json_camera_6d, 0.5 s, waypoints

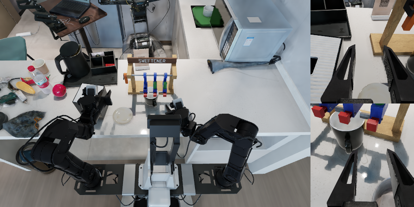R 76 9 896, -33 -58 74, 94 -28 20, 34. L -247 -59 872, 15 -68 72, 98 3 -18, 33. Camera 904, 1 -55 -84
{"right": {"position": [0.076, 0.009, 0.896], "rotation": [-0.094, -0.762, -0.641, 0.938, -0.283, 0.199], "gripper": 0.034}, "left": {"position": [-0.247, -0.059, 0.872], "rotation": [-0.101, -0.733, -0.673, 0.984, 0.027, -0.178], "gripper": 0.033}}

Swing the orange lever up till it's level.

{"right": {"position": [0.076, 0.009, 0.896], "rotation": [-0.094, -0.762, -0.641, 0.939, -0.283, 0.198], "gripper": 0.034}, "left": {"position": [-0.161, -0.067, 0.886], "rotation": [-0.016, -0.673, -0.740, 1.000, 0.008, -0.030], "gripper": 0.032}}
